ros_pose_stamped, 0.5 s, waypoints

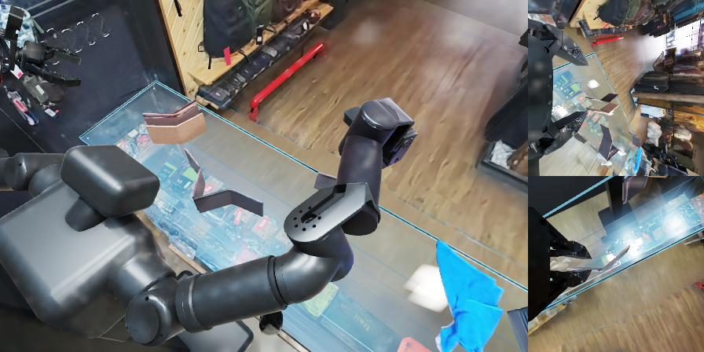R 564 -328 145, 0 1 -100, 93 -37 0, 25. L 269 539 255, 68 -42 -60, -51 -86 2, 103. Camera 48 -411 890, 40 35 -84, 66 -75 0
right_pose: {position: {x: 0.5645, y: -0.3279, z: 0.1446}, orientation: {x: -0.826, y: -0.563, z: -0.001, w: 0.004}}
right_gripper: {position: 0.0252}
left_pose: {position: {x: 0.2691, y: 0.5392, z: 0.2554}, orientation: {x: 0.863, y: -0.234, z: 0.430, w: 0.126}}
left_gripper: {position: 0.1030}

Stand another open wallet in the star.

right_pose: {position: {x: 0.5788, y: -0.3456, z: 0.1355}, orientation: {x: -0.832, y: -0.555, z: 0.001, w: 0.003}}
right_gripper: {position: 0.0256}
